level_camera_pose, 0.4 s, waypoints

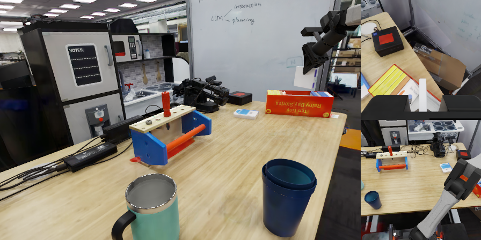R 564 148 908, -22 68 70, 96 1 30, 9. Camera 342, -2 36 93, 100 5 0
R641537477478568570596501530009

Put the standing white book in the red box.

R641551477479573566596503527000
